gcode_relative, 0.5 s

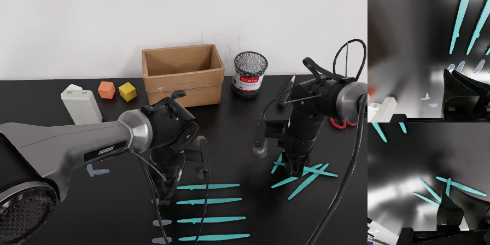R 343 -217 20, -2 -11 -99, 97 -24 1, 22. L 288 83 30, 0 18 -98, -100 -7 -1, 8. Camera 22 29 593, 61 0 -79, -1 -100 -1

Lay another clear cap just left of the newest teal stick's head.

T1 G91 G1 X-0.6 Y-0.4 Z-1.1 A0.0 B0.0 C0.0 S20.1
T2 G91 G1 X-0.8 Y4.0 Z-5.9 A-0.2 B0.0 C0.4 S0.0
